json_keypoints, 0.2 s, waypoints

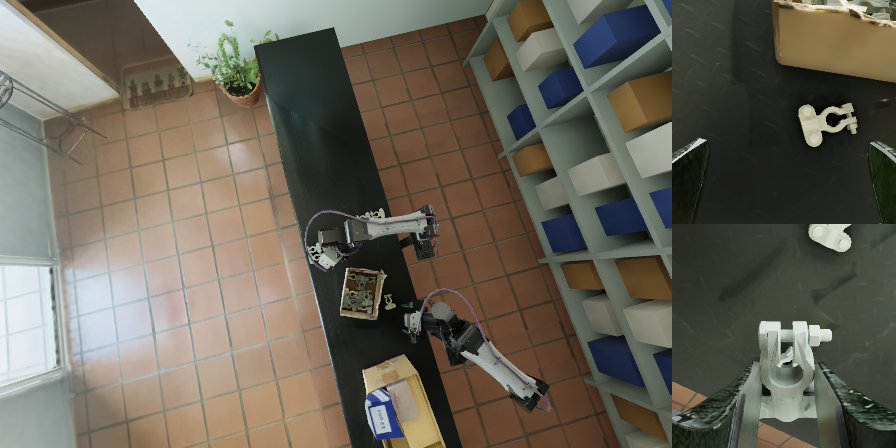R 349 -266 206, 22 13 -97, 62 -78 4, 28. L 201 66 181, 80 -20 -57, -24 -97 -1, 87. Camera 411 -145 1331, -4 -17 -98, -97 25 0
{"right": {"points": [322.2, -281.4, 322.1, 333.6, -246.9, 205.2, 363.6, -284.7, 206.9]}, "left": {"points": [105.4, 89.0, 250.3, 187.9, 13.7, 181.1, 213.8, 117.5, 181.8]}}

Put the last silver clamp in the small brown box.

{"right": {"points": [312.0, -250.0, 336.6, 325.1, -221.0, 220.5, 339.7, -234.7, 220.4]}, "left": {"points": [105.4, 89.0, 250.3, 187.7, 13.7, 180.9, 213.8, 117.5, 181.6]}}
